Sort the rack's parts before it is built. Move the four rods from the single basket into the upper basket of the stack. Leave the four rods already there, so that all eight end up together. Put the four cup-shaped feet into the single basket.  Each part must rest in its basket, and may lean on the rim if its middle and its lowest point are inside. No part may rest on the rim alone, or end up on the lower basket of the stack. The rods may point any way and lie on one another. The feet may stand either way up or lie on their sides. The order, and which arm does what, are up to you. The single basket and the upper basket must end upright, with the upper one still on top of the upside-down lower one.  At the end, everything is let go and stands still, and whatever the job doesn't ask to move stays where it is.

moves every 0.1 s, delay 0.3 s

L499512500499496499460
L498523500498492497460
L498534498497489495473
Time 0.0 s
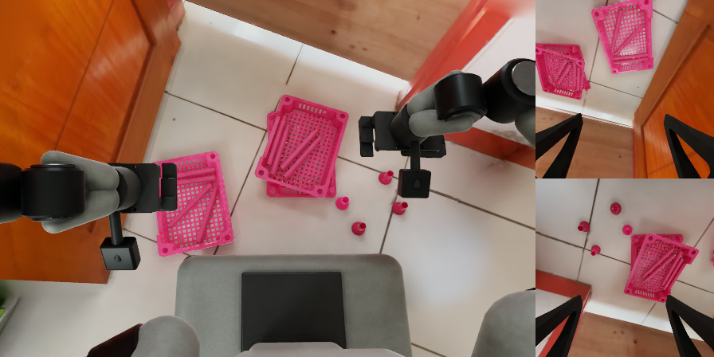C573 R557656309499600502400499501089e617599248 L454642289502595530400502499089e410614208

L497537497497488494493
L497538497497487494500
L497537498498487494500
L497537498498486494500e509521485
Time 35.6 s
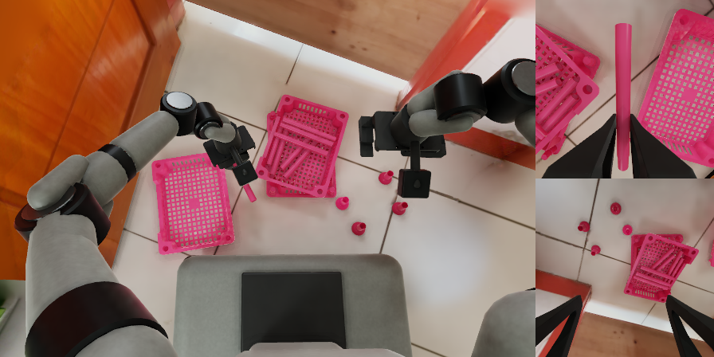C573 R557656309499600502400499501089e617599248 L489708322515597479415502448015e440614269

L541496515500482499490
L541496516500482499490
L541498516499482499490e521517504
L541501516499481498490e524520504
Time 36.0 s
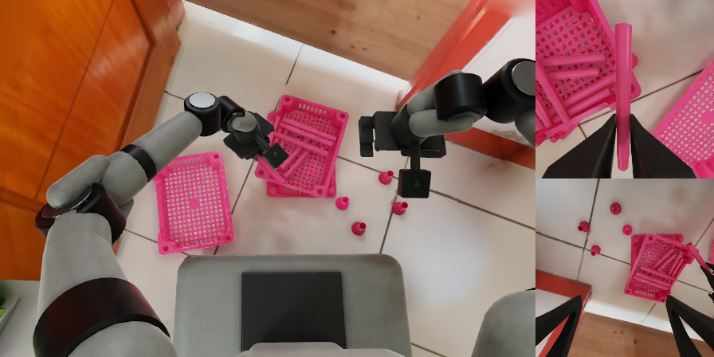C573 R557656309499600502400499501089e617599248 L499708327519597482430500428015e444617270

L534511512500485499490
L528516508500490499490
L521515508501492498490
L514506507502495498490
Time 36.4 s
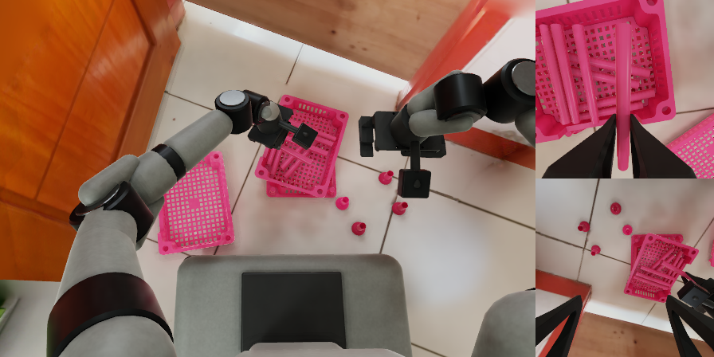C573 R557656309499600502400499501089e617599248 L513709334523596486453498412015e452623272

L510506505
L506509504
L506510503
L508507502
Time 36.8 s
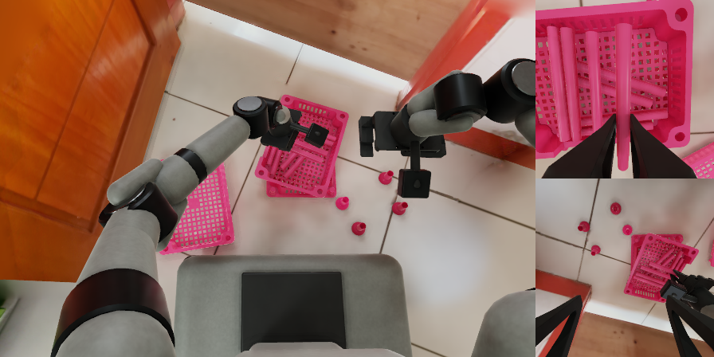C573 R557656309499600502400499501089e617599248 L517714335524596487460498408015e458626273

L509504503
L508503504
L507503504
L507503503
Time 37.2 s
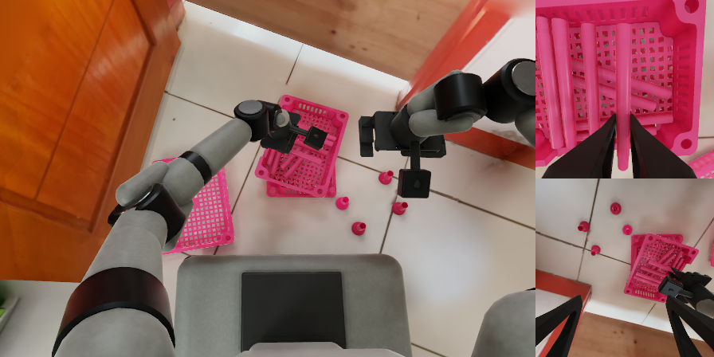C573 R557656309499600502400499501089e617599248 L517718335524596487461498408015e461628273

L508503503
L508503503
L507501503
L507499503
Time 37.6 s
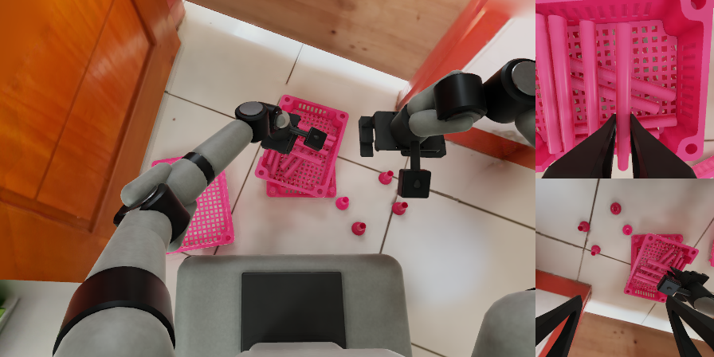C573 R557656309499600502400499501089e617599248 L517720335524596487461498408015e462628273

L506498504
L506497504
L506497503
L506497503
